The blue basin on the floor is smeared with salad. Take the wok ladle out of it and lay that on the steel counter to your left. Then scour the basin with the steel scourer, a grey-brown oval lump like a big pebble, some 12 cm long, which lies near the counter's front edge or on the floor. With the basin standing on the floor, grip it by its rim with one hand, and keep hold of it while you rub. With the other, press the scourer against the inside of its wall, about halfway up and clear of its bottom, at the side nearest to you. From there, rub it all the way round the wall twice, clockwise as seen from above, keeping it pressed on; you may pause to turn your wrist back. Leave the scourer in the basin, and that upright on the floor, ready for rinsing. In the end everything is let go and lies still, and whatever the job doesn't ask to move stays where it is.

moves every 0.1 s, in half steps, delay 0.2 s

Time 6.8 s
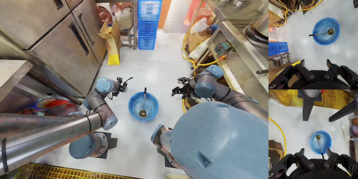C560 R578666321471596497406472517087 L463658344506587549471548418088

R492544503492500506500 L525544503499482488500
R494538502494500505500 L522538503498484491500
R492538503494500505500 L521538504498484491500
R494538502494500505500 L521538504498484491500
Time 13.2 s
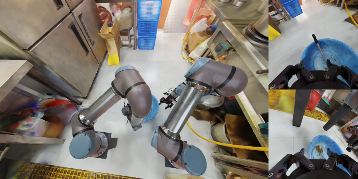C560 R566742325442568455419454536087 L506737350508586550584522450087

R493540500494500505500 L522542503498484491500
R493534500494500505500 L522542503498484491500
R494530502495500504500 L522542503498484491500
R494528502495500504500 L522544503498484491500
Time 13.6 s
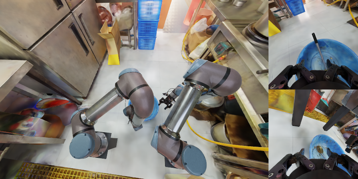C560 R565746325441566454419454537087 L508742350508586551588518456087

R496526501 L522546503499484488500
R496526501495500504500 L524546502499482488500
R496524501495500504500 L524546502499482488500
R496522501495500504500 L521542501500484490500
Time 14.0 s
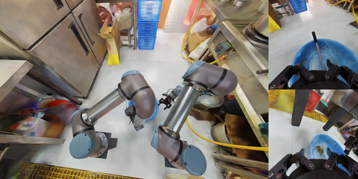C560 R565750325440564452420453538087 L511747350508586551591514462087

R496516501 L521540501498484491500
R497512500 L520540503498486491500
R497508500 L520538503498486491500
R497504500 L518536501500488493500
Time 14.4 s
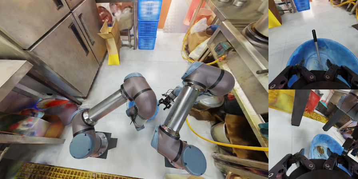C560 R565752325439563451421453538087 L514752351508586551594510468087

L517532502500488493500
L516530501500490493500
L514526502499490496500
L513524500499490496500
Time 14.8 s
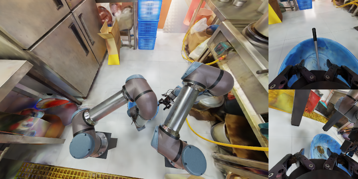C560 R564752325439562451421453539087 L516756351508586551596506473087

L511522501499492496500
L510520500499492496500
L508518501499494496500
L507518500500494497500
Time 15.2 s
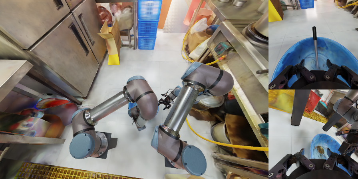C560 R564752325439562451421453539087 L517759351508586551597504477087

L507516500500494497500
L507514500
L506512501
L506512501499496498500
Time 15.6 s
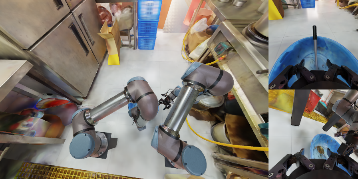C560 R564752325439562451421453539087 L518761351508586551598503480087

L506510501
L504510499
L504510499500496497500
L504510499
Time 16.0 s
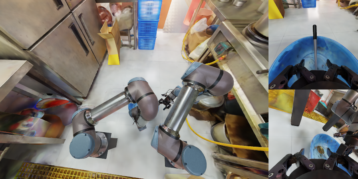C560 R564752325439562451421453539087 L519762351508586551598502481087

L504510499
L504508499
L504508499499498498500
L504508499
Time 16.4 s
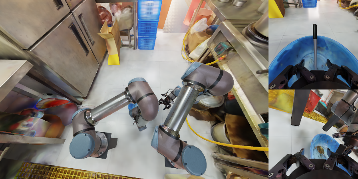C560 R564752325439562451421453539087 L519763351508585551598501482087

L506508501499496498500
L503510500
L503508500
L503506500
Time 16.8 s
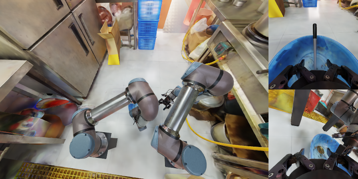C560 R564752325439562451421453539087 L520764351508586551599501483087

hold
hold
hold
hold
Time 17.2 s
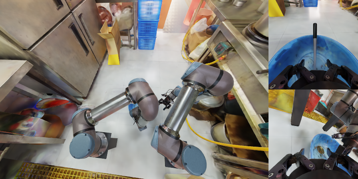C560 R564752325439562451421453539087 L520765351508586551599500484087

hold
L499510506500500500491
L500520513500502500491
L501522514500502500491
L502528519
L503530520499502498490
L502526519499502498490
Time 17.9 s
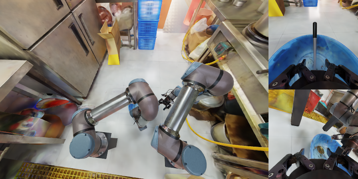C560 R564752325439562451421453539087 L520767352508586551599501484078

L501530522499502498481
L503532523500502500481
L503528520500500500491
L504530522500500500482
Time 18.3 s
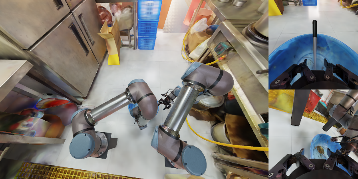C560 R564752325439562451421453539087 L521770355509586551599500483068

L503534523500502500490
L502530519500502500491
L501532522500502500483
L501532522500502500491
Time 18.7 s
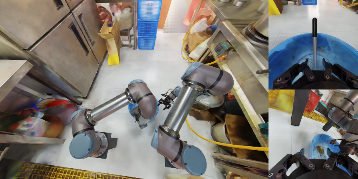C560 R564752325439562451421453539087 L521774357509586551598500482050

L502526519500500500492
L500518513500500500492
L500510507500500500460
L499504506500500500460
